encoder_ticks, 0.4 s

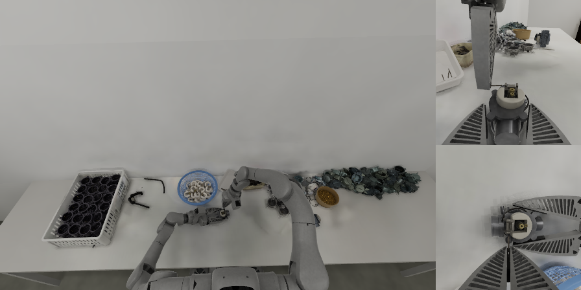R joints 38 -7 -146 -72 -14 40 9, 514 9 69, 2 28 -96, -26 93 27, 1. L joints 67 38 22 -86 -17 -1 -56, 469 32 33, 25 -88 -41, -96 -28 0, 66. Camera -79 40 1299, 68 0 -73, -2 -100 -2
2475,1963,387,1231,1885,2500,2153,1,2809,2484,2302,1072,1856,2037,1409,66

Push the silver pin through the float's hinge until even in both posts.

2486,1951,384,1195,1893,2470,2164,0,2809,2484,2302,1073,1858,2037,1410,58
